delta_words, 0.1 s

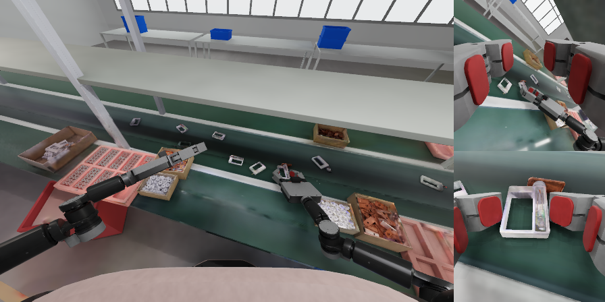R 344 738 530, -1 46 89, 100 3 -1, 33. L -104 460 449, 77 11 63, 50 -72 -48, 46. Base. Camera 751, 1 73 69, 100 -1 0

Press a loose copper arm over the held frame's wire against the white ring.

R down 2 close 9 L right 0 close 1 B500500500
